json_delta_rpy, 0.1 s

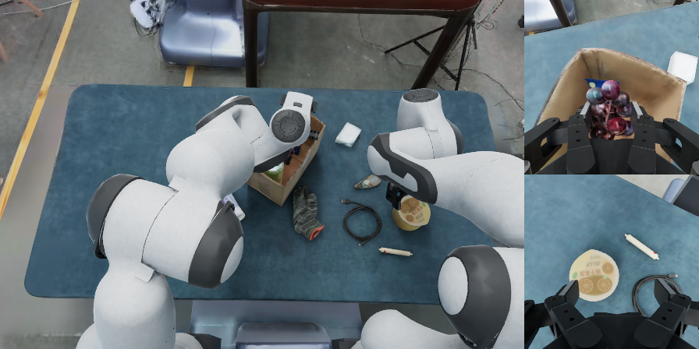R 413 -345 155, -35 -22 -91, -53 85 0, 85. L 612 -41 150, 48 -13 -87, -24 -97 1, 42. Camera 31 53 1126, 41 0 -91, 3 -100 2

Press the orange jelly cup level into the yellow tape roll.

{"right": {"position": {"x": -0.2, "y": -0.1, "z": -0.3}, "rotation": {"roll": 0.0, "pitch": 0.1, "yaw": -0.2}}, "left": {"position": {"x": -0.3, "y": 0.3, "z": -0.5}, "rotation": {"roll": 0.1, "pitch": 0.1, "yaw": 0.1}, "grip": 0.04}}
